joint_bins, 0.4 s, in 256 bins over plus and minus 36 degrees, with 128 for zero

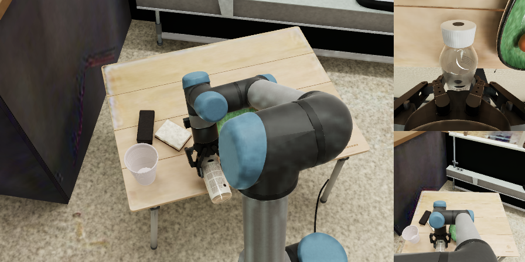R joints -182 -71 113 -97 -90 0, 372 125 63, -58 2 -82, -4 -100 0, 60. Camera -150 356 1171, 51 -18 -84, -33 -94 0

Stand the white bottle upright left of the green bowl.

128 128 128 128 128 128 61
